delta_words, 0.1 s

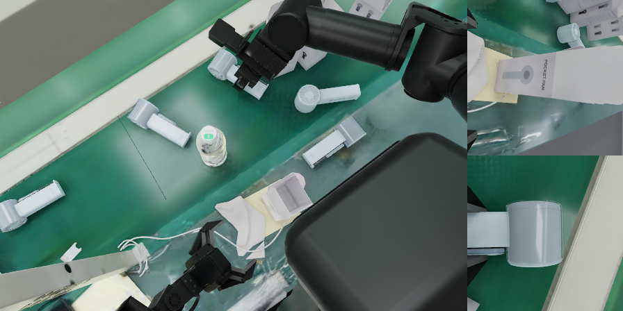R 27 928 392, -20 97 13, 55 0 84, 43. L 12 825 -21, 63 57 53, 65 0 -76, 98. Camera 950, 0 98 20, 100 0 0

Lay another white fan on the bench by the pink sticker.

R up 7 tipaway 0 close 43 L right 0 tipaway 0 open 1
